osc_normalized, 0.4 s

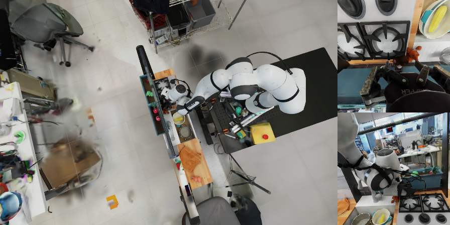R 688 -224 181, 37 0 -93, -2 100 -1, 90. Camera 721 45 1360, -4 -15 -99, -96 27 0

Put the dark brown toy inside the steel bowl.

[0.027, 0.002, -0.068, 0.000, 0.000, 0.000, -1.00]
